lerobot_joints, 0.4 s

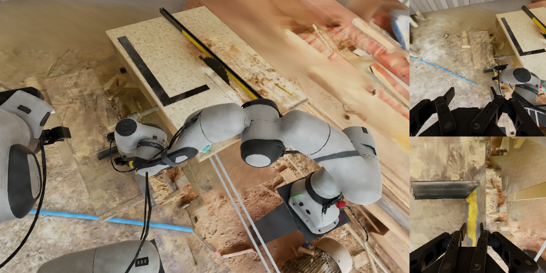R joints 55 68 2 -65 -9 138 53, 440 256 -66, 12 4 -99, 15 -99 -3, 36. L joints -10 -67 19 -161 21 122 -5, 344 449 397, 47 1 -88, -1 -100 -1, 88. Camera -75 253 992, 43 -30 -85, -39 -91 12
{"right_j1.pos": 54.8, "right_j2.pos": 67.8, "right_j3.pos": 2.4, "right_j4.pos": -64.8, "right_j5.pos": -9.2, "right_j6.pos": 138.3, "right_j7.pos": 53.1, "right_grip.pos": 41, "left_j1.pos": -10.3, "left_j2.pos": -67.5, "left_j3.pos": 18.6, "left_j4.pos": -161.0, "left_j5.pos": 20.5, "left_j6.pos": 122.5, "left_j7.pos": -5.4, "left_grip.pos": 99}

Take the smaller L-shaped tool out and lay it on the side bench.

{"right_j1.pos": 54.7, "right_j2.pos": 73.1, "right_j3.pos": 2.5, "right_j4.pos": -59.3, "right_j5.pos": -8.9, "right_j6.pos": 138.7, "right_j7.pos": 53.2, "right_grip.pos": 0, "left_j1.pos": -10.3, "left_j2.pos": -67.5, "left_j3.pos": 18.6, "left_j4.pos": -161.0, "left_j5.pos": 20.5, "left_j6.pos": 122.5, "left_j7.pos": -5.4, "left_grip.pos": 100}
